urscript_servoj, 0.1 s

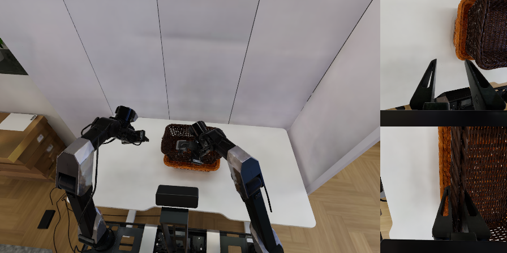R joints 38 128 -115 54 13 -50, 344 -17 171, 17 40 -90, 98 -3 17, 15. L joints -11 108 -96 50 -12 -18, 372 211 238, 41 -30 -86, -3 -95 32, 45. Camera -130 -43 937, 66 4 -75, 8 -100 1
servoj([0.6704, 2.2421, -2.0069, 0.9462, 0.2298, -0.8647]) # right
rq_move(217) # right
servoj([-0.1965, 1.8890, -1.6747, 0.8803, -0.2175, -0.3222]) # left
rq_move(138) # left

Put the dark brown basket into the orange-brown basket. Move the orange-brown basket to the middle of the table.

servoj([0.6769, 2.2400, -1.9278, 0.8849, 0.2193, -0.8534]) # right
rq_move(255) # right
rq_move(136) # left
